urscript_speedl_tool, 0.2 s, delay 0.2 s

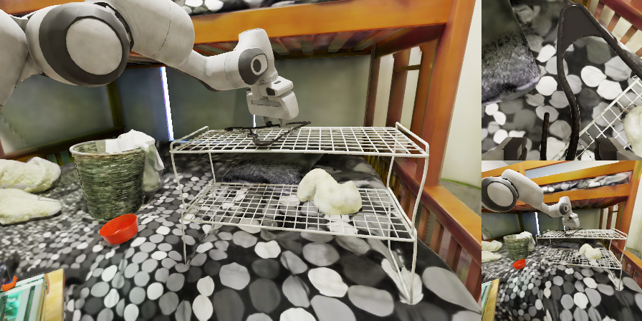R 107 140 821, 26 95 18, 56 1 -83, 52. Camera 491, -1 30 95, 100 4 0

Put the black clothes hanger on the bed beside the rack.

speedl(in_tool([-0.001, 0.002, 0.002, 0.00, 0.00, 0.00]), a=5)
rq_move(118)
